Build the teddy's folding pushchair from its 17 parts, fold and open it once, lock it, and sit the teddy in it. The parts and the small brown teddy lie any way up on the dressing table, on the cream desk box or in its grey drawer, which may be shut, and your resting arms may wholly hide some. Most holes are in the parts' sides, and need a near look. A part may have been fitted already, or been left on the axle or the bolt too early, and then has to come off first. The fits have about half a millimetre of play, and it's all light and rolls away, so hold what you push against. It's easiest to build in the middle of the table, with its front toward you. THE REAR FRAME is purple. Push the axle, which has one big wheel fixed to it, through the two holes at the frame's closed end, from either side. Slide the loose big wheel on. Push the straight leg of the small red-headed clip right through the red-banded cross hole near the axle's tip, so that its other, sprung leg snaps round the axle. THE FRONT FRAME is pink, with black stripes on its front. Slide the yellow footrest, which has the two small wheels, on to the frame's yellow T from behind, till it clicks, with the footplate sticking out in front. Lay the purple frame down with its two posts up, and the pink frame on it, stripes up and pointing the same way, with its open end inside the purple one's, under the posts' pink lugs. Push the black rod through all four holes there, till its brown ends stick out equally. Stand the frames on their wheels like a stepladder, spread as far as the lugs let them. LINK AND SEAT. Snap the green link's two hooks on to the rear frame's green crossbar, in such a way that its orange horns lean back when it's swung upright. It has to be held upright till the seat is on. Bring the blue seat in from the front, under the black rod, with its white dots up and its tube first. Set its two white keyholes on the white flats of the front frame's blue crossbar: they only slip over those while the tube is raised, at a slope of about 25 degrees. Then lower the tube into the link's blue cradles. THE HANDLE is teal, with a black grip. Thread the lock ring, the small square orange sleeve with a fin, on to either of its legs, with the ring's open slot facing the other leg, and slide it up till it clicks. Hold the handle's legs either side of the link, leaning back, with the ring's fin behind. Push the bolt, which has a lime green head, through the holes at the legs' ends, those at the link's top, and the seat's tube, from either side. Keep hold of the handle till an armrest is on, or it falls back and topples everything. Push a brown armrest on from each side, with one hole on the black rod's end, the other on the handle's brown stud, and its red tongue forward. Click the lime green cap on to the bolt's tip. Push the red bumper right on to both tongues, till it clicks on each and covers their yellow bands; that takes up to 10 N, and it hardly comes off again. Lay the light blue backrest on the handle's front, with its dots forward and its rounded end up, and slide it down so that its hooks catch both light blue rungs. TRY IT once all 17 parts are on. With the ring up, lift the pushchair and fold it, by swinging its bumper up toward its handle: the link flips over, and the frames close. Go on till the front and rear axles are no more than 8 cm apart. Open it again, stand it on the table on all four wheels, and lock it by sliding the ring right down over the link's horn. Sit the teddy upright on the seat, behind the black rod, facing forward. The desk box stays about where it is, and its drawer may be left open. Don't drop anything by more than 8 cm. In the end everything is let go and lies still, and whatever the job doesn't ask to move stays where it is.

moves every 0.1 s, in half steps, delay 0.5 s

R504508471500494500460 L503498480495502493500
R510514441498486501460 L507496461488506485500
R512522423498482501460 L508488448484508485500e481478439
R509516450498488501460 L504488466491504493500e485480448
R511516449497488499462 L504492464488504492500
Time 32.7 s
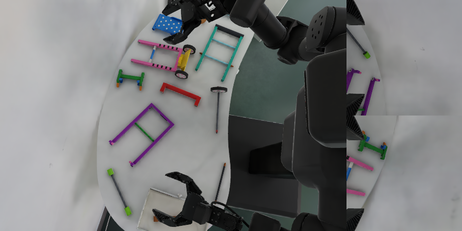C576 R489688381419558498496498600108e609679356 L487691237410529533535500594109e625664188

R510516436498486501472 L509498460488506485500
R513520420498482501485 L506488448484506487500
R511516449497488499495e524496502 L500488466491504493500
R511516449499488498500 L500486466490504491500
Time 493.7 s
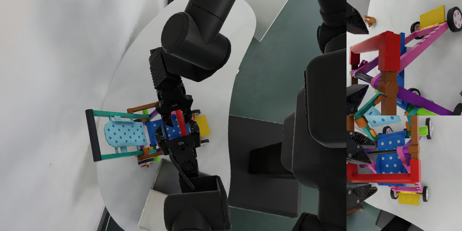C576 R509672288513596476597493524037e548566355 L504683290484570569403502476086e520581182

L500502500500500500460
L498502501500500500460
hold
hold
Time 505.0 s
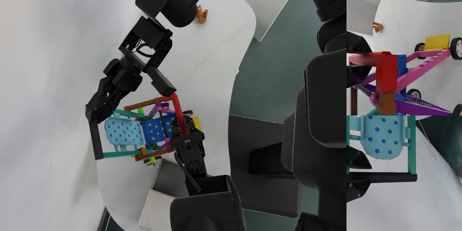C576 R451639282438539432456411489020e554586378 L509671290489571570404510475020e526575178

R517512506497500510490 L490472502509500473490
R516516509497500508490 L489474500509500473490
R518518508498500507490 L489476500508500471490
R520518507498500507490 L490480502508500471490
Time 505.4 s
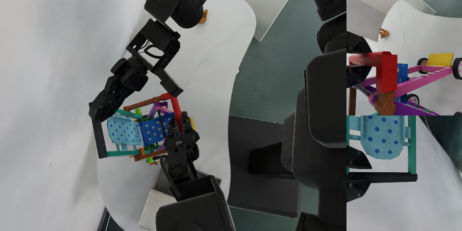C576 R454639283435531431465407491020e556587381 L508667290500569573406525476020e527575176

R520520507 L490482502509500473490
R518518508499502503490 L492484501507500474490
R517516506499500503490e509520514 L491484499506500476490
R512510504e508516510 L494490502504500488490
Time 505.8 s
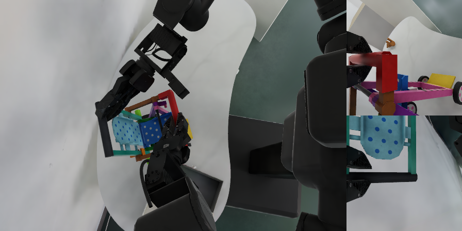C576 R457641284433525431471404493020e557589383 L506662289513563577414545478020e527575176

R510508505498502501490 L496492501504500488490
R510500503500500504490 L494488500505500485490
R508500503 L494490500505500490490
R506500504 L494492502503500490490
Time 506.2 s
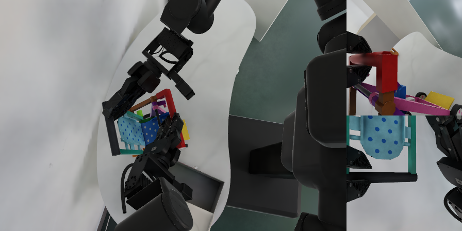C576 R460644285432522431475403494020e558591384 L504659289525555580424562480020e524576179

R508500503497502503490 L494492502504500488490
R508502505 L492492501504500488490
R510504505 L494490500504500488490
R505500502 L496492501503500492490
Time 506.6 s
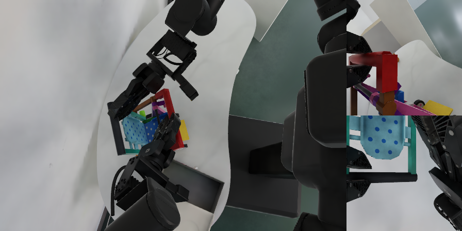C576 R463647285432522430476403494020e559594386 L503658289530551581430569482020e522578181

R503496501 L499496503
R501494502 L501496502
R500494500 L499494503
R500494500 L499494503
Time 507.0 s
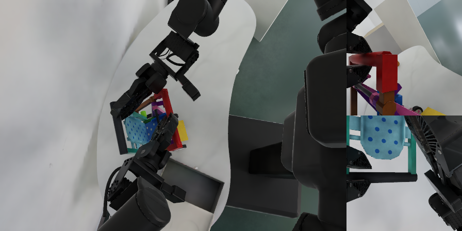C576 R464648286431520431477403495020e560595386 L502657288534547582436575484020e521578183

R500494500 L499494503
R500494500 L501496502
R500494500 L501496502
R500496500
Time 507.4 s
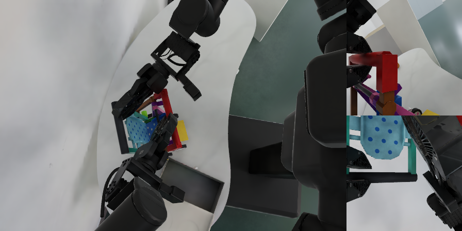C576 R465648286431520431477403495020e560595387 L502657288535545582438577484020e520579183

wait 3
R497496499 L503500501498500505490
R493494498 L504502500497500510490
R490492497 L505504502497500514490
R488492496501500497490 L507508502497500516490
R487492494 L509508501496500517490
R485490495501500497490 L509508501494500517490
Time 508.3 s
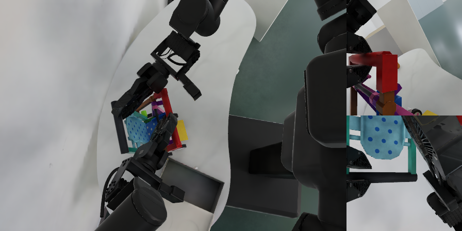C576 R465648286431520431477403495020e561595387 L502657289535545582438577484020e520579183

R483488496503500497490 L509510501493500522490
R481486496502500495490 L509512501494500524490
R479484495 L511514500495500526490
R479484495500500496490 L511516500493500526490
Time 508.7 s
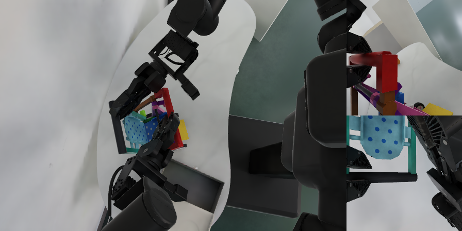C576 R463646286431520431477403495020e560594386 L503658289530550581431570483020e522578181

R481484494502500493490 L511518502492500529490
R479482495503500492490 L511518502492500531490
R481480494503500492490 L511520500492500531490
R481482494501500491490 L510522498492500529490
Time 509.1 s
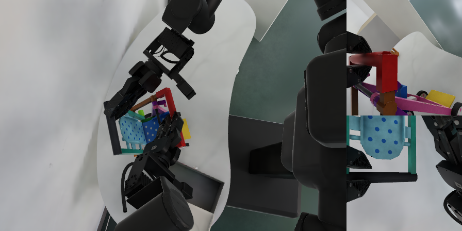C576 R460644285432523431474404494020e559592385 L505659290522557579421558480020e525576178

R481484494503500490490 L508522499492500529490
R481488494503500490490 L506522500492500529490
R483490494503500490490 L506524500492502524490
R483496496504500488490 L508524499493502522490
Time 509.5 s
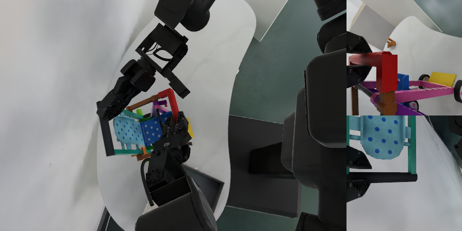C576 R457641284433528431469405492020e557590383 L507663290509564576411539477020e527575176

R483498496504500488490 L506524500494500519490
R485502495504500488490e488504492 L506524500496500517490
R486508497502500489490e488508492 L506522498496500512490
R488512496501500487490 L506522498495500510490
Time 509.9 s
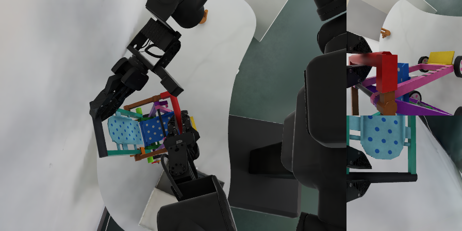C576 R453639283435533432463408491020e556588381 L508667291496569573405520476020e528574176

R488516496503500486490 L506522498497500508490
R488516496504500488490 L506520498498500507490
R488526496502500489490 L504528499
R490532497501502491490 L504532499
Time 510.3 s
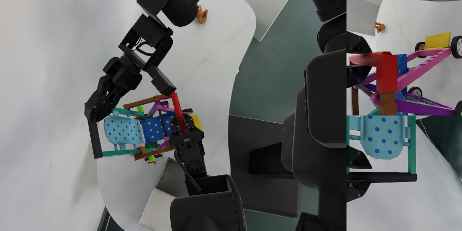C576 R450639283438540433455411488020e554587379 L509671291487570571403506475020e526574178

R493532498501502491490 L505532496
R495518498 L503520497
R496514500 L501518497
R496516501 L499520498
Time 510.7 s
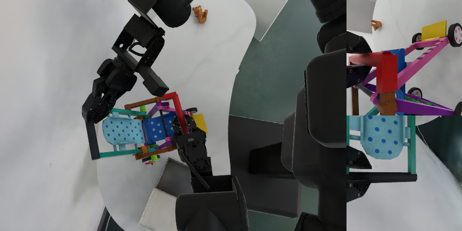C576 R448642282442547433448416486020e551588376 L510674291483570570403501475020e524576180

R496518501 L501520497
R497516499 L501520497
R498512501 L501516497
R498512501e497516503 L501516497
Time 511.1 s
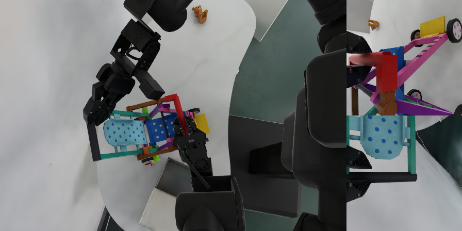C576 R448647282444550434444418485020e549589375 L510678291483570570403501475020e522578181

R498514501e497516503 L501516497
R498512501 L501514497
R498508501 L501508497
R497506503 L499506498
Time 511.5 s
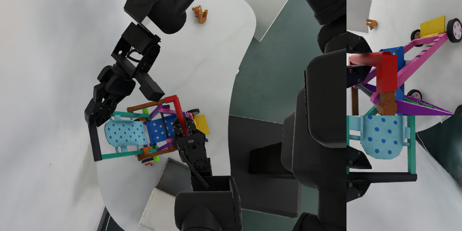C576 R448650282444550434444418486020e548591375 L510681291483570570403501475020e520580182

R499506503 L501506497
R499506503 L501506497
R498504501 L501504497
R500504500 L501504497
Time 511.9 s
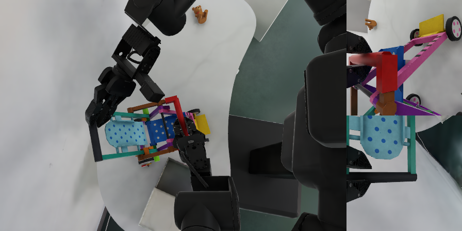C576 R447651281444550434444418486020e548592375 L510683291483570570403501475020e520581182

R500504500 L501504497
L501504497
hold
hold
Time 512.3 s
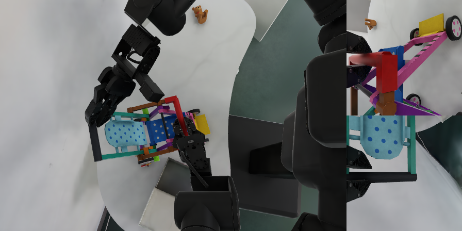C576 R447651282444550434444418486020e548592375 L510683291483570570403501475020e519581182

L502502499498500501517
L502502499498500501517
L502500499500500500515
L498498501500500500506
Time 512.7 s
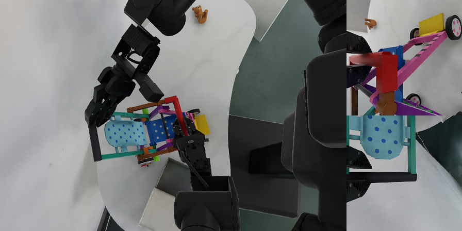C576 R447651282444550434444418486020e548592375 L510683291483570570403500475020e519581183

hold
hold
L496498501
L496498501
hold
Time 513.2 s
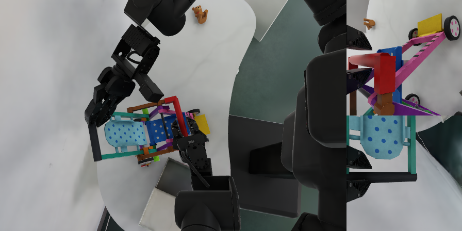C576 R447651282444550434444418486020e548592375 L511684291483570569403500475035e519581183

hold
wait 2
L500484500
L500470500
L501446502
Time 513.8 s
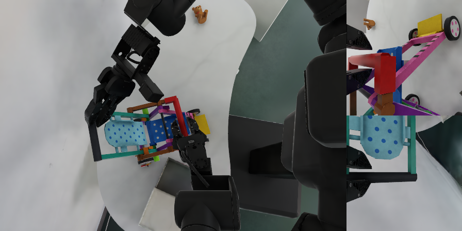C576 R447651282444550434444418486020e548592375 L510684291483570569403500476035e520581183

L502430499
L488444481508494488500
L476466460515488477500
L468484444516484468500
L467484446516484468500
L465484447517482470500
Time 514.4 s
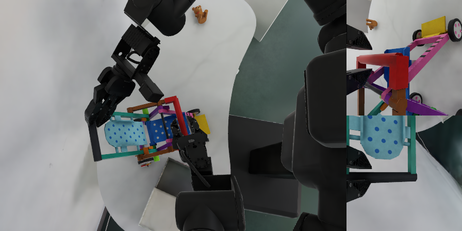C576 R447651282444550434444418486020e548592375 L510677291483571568403501475035e523578180

L467484446516482468500
L468488448516484468500
L465488451517484470500
L465490453516484468500
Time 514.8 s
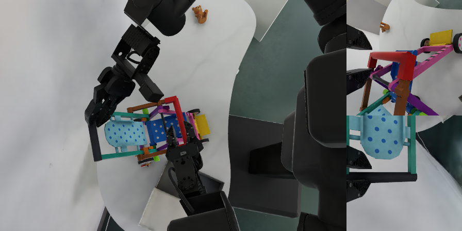C576 R447651282444550434444418486020e548592375 L507670283491566574407521470035e532579168

L465492453516484468500
L464494456514484469500
L465496458514484469500
L465498460516484468500
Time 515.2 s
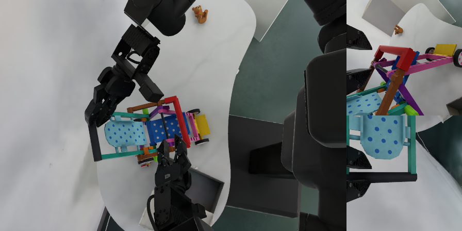C576 R447651282444550434444418486020e548592375 L502666273497559581418545464035e539586158

L468504461515484466500
L468506461513484467500
L469508463513484467500
L469510464515484466500
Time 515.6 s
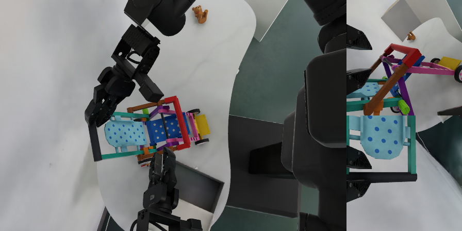C576 R447651282444550434444418486020e548592375 L494663263501548588437568463035e542590155

L470514466515486466500
L472518470513486467500
L474520476513486467500
L478524481513486467500
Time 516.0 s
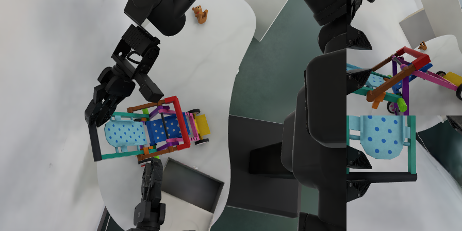C576 R447651282444550434444418486020e548592375 L489662257501538592456583466035e540592155

L480528482513486465500
L485534489513486465500
L485540493513486467500
L491548499515486466500
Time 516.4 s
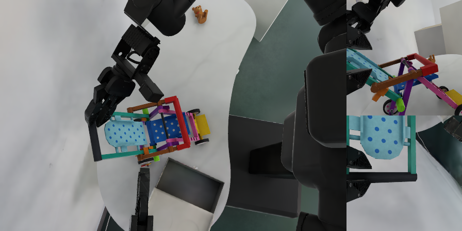C576 R447651282444550434444418486020e548592375 L483663251499527596481595474035e535593159

L493552505515486466500
L500560513514486465500
L502564516513486465500
L506564517511488468500
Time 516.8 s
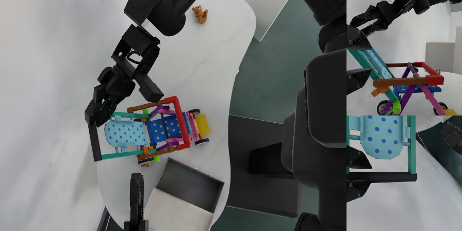C576 R447651282444550434444418486020e548592375 L478667249494517598506598484035e529597163

L506556517512490474500
L506546515509492479500
L505530507504496488500
L504522505505496490500
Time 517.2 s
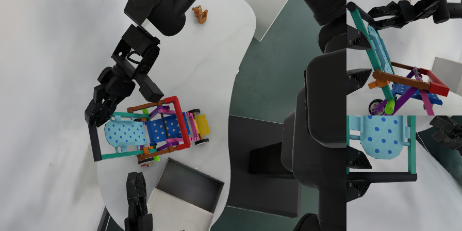C576 R447651282444550434444418486020e548592375 L476676251486507599530595497035e522605169

L500520506505496490500
L505524507504498488500
L502520506503496490500
L504520505503496492500
